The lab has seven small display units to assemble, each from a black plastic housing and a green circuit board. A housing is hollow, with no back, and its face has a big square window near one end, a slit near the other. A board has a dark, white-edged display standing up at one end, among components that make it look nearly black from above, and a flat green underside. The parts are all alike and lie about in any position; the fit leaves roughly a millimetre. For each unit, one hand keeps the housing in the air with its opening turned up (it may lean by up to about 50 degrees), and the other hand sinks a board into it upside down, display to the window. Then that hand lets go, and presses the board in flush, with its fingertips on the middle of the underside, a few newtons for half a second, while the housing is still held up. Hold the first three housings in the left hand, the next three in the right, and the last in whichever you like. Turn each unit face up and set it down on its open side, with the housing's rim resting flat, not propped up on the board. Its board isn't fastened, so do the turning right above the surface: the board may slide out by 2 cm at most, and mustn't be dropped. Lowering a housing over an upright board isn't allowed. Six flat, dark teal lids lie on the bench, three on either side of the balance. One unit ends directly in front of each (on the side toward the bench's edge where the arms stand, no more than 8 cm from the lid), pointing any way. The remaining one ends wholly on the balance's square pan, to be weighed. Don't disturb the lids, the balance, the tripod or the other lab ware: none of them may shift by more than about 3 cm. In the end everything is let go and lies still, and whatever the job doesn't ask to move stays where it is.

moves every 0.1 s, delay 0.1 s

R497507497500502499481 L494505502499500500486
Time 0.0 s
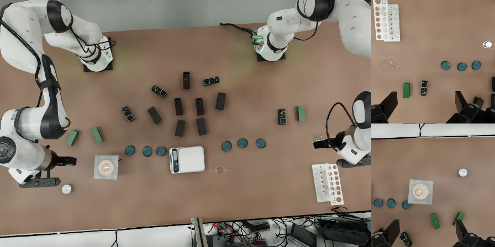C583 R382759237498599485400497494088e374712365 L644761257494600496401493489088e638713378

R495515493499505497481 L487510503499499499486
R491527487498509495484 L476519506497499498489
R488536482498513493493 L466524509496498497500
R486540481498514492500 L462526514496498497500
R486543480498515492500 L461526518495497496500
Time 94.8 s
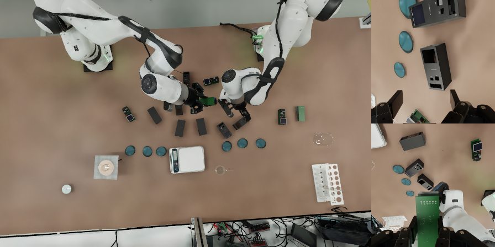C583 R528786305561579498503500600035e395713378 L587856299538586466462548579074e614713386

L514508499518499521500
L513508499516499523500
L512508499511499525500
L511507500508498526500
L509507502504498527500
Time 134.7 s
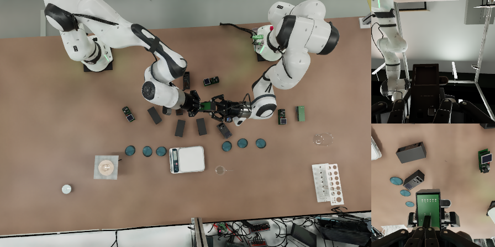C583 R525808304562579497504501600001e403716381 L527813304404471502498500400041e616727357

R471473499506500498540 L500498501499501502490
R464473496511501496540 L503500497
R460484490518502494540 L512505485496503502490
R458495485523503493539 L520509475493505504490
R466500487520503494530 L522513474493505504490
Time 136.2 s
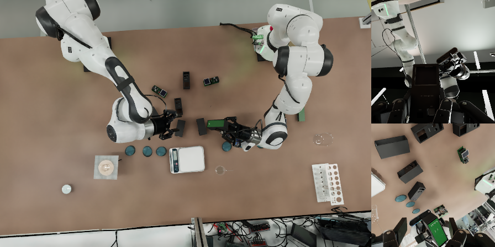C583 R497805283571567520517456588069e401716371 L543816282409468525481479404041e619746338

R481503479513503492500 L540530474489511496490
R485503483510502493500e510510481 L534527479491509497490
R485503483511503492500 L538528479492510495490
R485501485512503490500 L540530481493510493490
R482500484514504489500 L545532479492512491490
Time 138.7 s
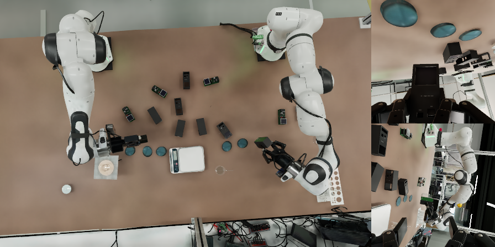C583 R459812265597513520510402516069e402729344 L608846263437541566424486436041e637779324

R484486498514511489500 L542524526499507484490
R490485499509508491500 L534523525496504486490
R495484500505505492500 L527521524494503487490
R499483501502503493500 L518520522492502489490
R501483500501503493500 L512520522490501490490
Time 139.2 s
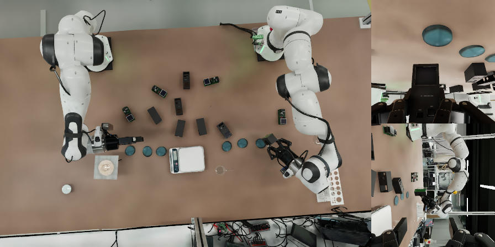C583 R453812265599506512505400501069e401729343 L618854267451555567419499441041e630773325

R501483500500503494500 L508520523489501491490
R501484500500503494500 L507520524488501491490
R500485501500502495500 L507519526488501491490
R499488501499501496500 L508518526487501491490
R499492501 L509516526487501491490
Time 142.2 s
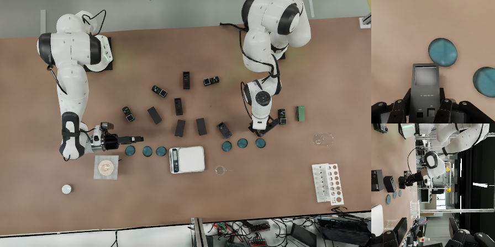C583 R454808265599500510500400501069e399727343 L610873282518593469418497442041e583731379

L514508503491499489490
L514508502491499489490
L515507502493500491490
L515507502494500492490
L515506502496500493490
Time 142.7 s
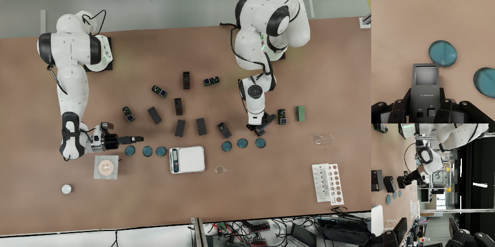C583 R454808265599500510500400501069e399727343 L609875283525588460418497442041e578736381

L516504501498499495490
L516504501499499495490
L516503501499499496490
L516503501499499496490
L515503501499499496490
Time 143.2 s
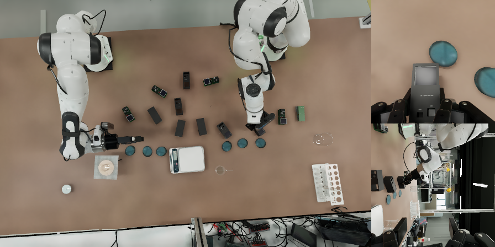C583 R454808265599500510500400501069e399727343 L610875283527587458418498443041e576737381

L511503500500500497490
L506502500
L504502500
L502502500
L502502501
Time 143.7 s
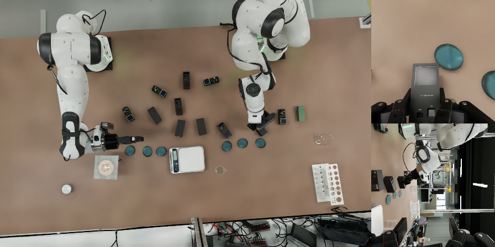C583 R454808265599500510500400501069e399727343 L613875283530585457418500442041e575739380

L502501500
hold
L501500500500500500516
L500500500500500500516
L500500500500500500516
L498499500500500500511
L495498498
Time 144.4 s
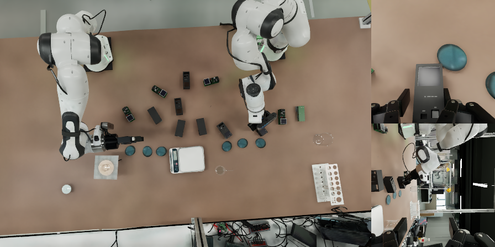C583 R454808265599500510500400500069e399727343 L614876284531585458419501442056e574740380

L492497498
L491496498
L491496498
L490493499
L490490501
L489483505
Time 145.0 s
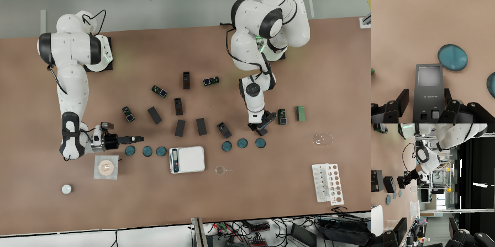C583 R454808265599500510500400500069e399727343 L614876284532585458419501442057e574740381

L489478511
L489469516
L490462519
L494457519503501501513
L499455517505502501513
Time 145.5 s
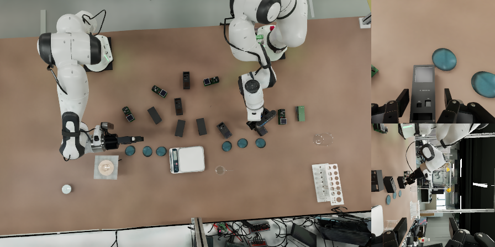C583 R454808265599500510500400500069e399727343 L609865285530585456418499442058e572738394

L512467512510505501511
L522479507515507502500
L534495504520511504500
L539505502523515507500
L542511505523519509500
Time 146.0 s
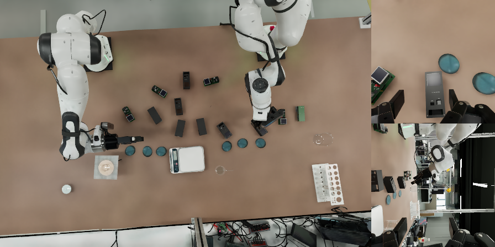C583 R454808265599500510500400500069e399727343 L615854286529589464415506447071e577732403

L541513506522521512500
L524509505516517512500
L520508511515518513500
L519506516514520512500
L516506515512518510500
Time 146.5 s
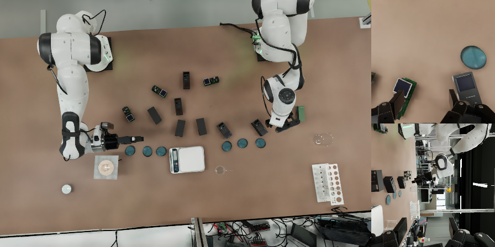C583 R454808265599500510500400500069e399727343 L632857288518596479407510465071e594721389

L519505521511518509500
L518504524511518509500
L518503526511518508500
L510503521508514507500
L505503519507512507500
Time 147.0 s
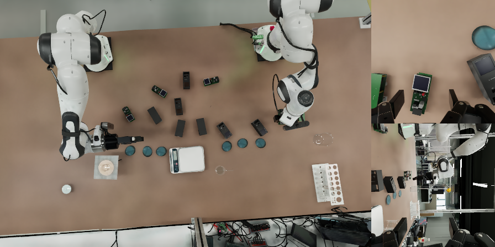C583 R454808265599500510500400500069e399727343 L642858294509599489402507482071e607715386

L502503518507512506500
L503502518507511505500
L504501516506510504500
L504501515506509504500
L503502514506509503500
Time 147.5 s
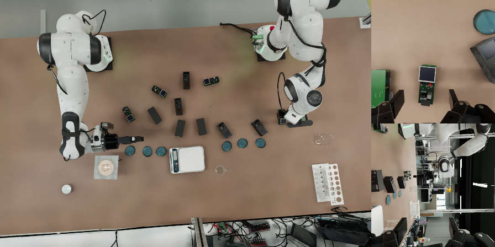C583 R454808265599500510500400500069e399727343 L645857299504600494400503491071e612713387

L501502512505508503500
L501502511504507503500
L502501511504507503500
L502501511504507503500
L501502509504506502500
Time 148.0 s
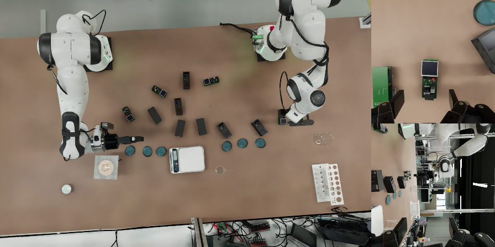C583 R454808265599500510500400500069e399727343 L646857301502600497400502496071e613713387

L500502507503505502500
L499502506503505502500
L499502506502504502500
L499502506502504502500
L498502504502503502500
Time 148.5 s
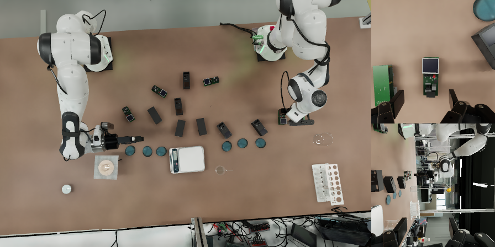C583 R454808265599500510500400500069e399727343 L647857302502600499400502498071e614713387

L498502503501502501500
L498501501
hold
hold
hold
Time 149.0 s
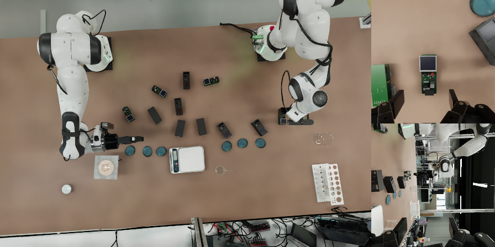C583 R454808265599500510500400500069e399727343 L646858303500600500400500501071e616712387

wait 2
L502500500
L502503497
L502506494500501499500
L502514487
L500519480
L497516478
L496516476498499503500
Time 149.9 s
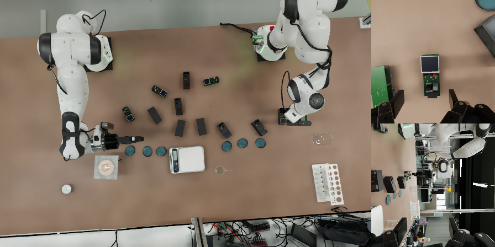C583 R454808265599500510500400500069e399727343 L647862303503600502400503504071e617713383

L496517477498499503500
L496521482498499502500
L499523487
L502520492
L503520494
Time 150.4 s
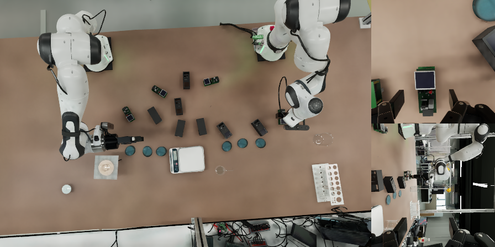C583 R454808265599500510500400500069e399727343 L645868298499600500400499504071e619716374

L503518493
L503517493
L503516493
L503513494
L502513494
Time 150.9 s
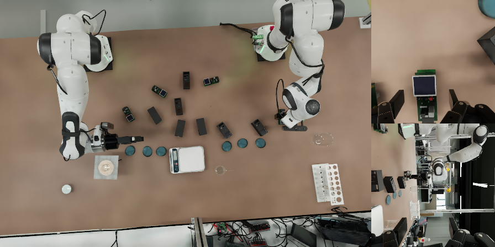C583 R454808265599500510500400500069e399727343 L646872297500600501400500504071e615719370

L502513494
L501513494
L501511495
L501510495
L501508496
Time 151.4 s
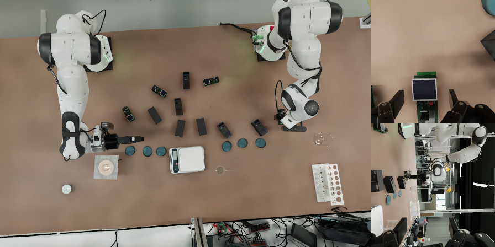C583 R454808265599500510500400500069e399727343 L646875297501600501400501504071e614720367

L501507496
L501506496
L501506496
L501505496
L501504497
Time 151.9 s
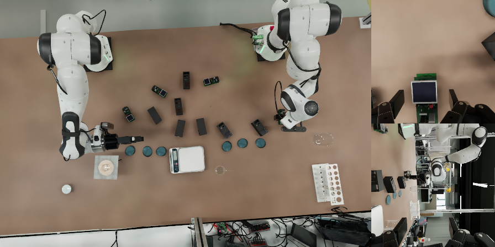C583 R454808265599500510500400500069e399727343 L646876296500600500400500503071e614721366

L501502498
hold
hold
hold
hold
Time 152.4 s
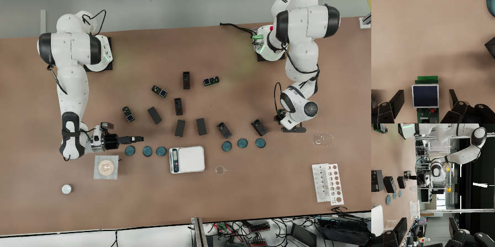C583 R454808265599500510500400500069e399727343 L647877296501600500400501503071e613722365

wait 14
L499499501500500501460
L499499501500500501460
L500500501500500501460
L500500502500500500460
L500500502500500500460
